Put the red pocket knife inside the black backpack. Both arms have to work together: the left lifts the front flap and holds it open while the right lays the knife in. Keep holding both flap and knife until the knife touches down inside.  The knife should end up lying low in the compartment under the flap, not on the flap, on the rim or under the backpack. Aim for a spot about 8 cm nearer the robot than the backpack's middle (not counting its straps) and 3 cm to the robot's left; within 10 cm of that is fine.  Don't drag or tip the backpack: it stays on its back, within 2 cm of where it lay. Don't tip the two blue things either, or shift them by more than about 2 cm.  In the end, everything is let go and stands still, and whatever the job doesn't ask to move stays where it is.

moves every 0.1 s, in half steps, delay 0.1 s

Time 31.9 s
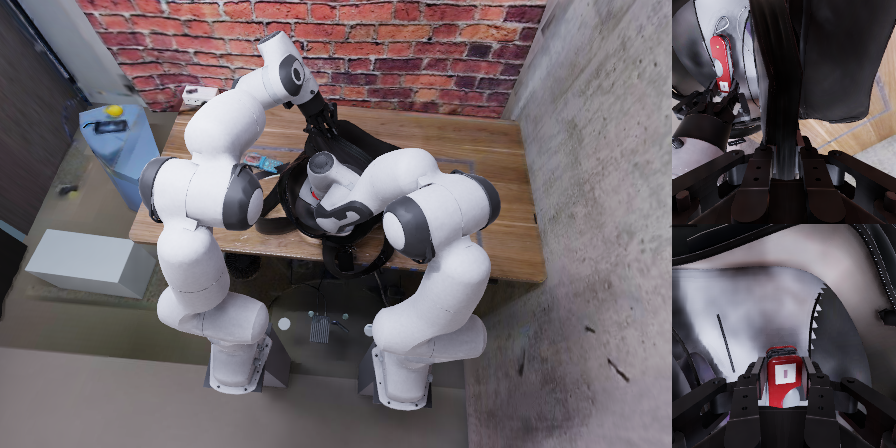C563 R506781412510598519433521429031e553646330 L505724440548586481564480574014e445645338

R487530511 L502504500
R487530511 L502504500
R487532511 L502504500
R489534511 L502504500
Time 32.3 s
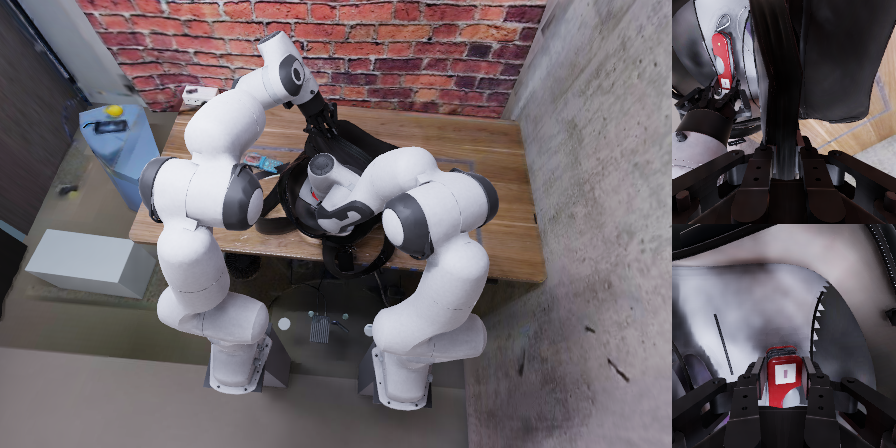C563 R506783413510598519433521429031e553647332 L505724440548586481564480574014e445645338

R489536509 L502504500
R490540507 L502504500
R490542507 L502504500
R490542505 L502504500
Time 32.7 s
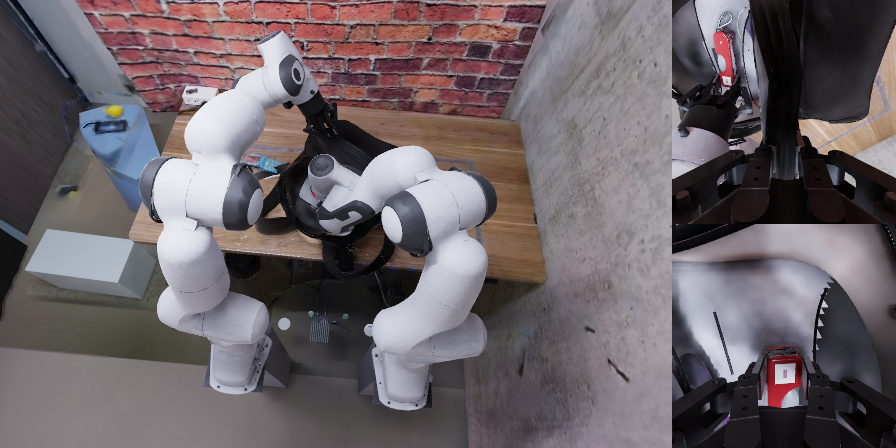C563 R506785414510598520433521429031e553648333 L505724440548586481564480574014e445645338

R490544505e484522531 L502504500
R490546505e482522531 L502504500
R500500500500500500490 L502504500
R500500500
